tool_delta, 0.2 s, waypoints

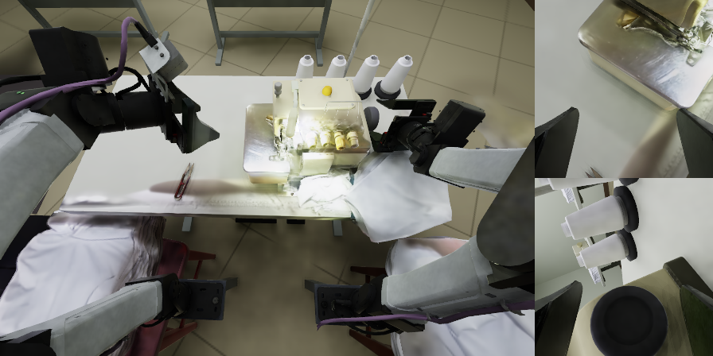R 299 463 389, -10 44 89, -4 89 -45, 87. L -139 343 289, 75 43 50, 56 -3 -83, 86. Camera 554, -2 91 41, 100 2 0

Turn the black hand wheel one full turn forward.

R492498502503500496500 L500500500500500500501
